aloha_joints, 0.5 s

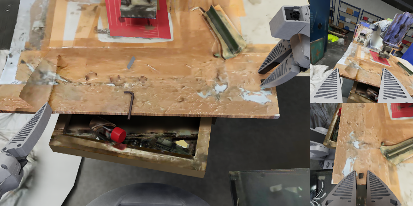R joints 13 -62 -97 -84 23 -14 70, 537 -257 23, -1 34 -94, 100 4 0, 30. L joints 141 -16 -9 -167 -17 30 -12, 355 249 134, 93 -3 -37, 9 -95 31, 119. Camera 43 -23 774, 48 2 -88, 5 -100 0
[2.469, -0.284, -0.154, -2.909, -0.292, 0.528, -0.209, 0.99, 0.219, -1.076, -1.685, -1.458, 0.394, -0.239, 1.217, 0.25]

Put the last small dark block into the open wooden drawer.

[2.469, -0.284, -0.154, -2.909, -0.292, 0.528, -0.209, 0.99, 0.209, -1.070, -1.687, -1.455, 0.397, -0.244, 1.208, 0.25]
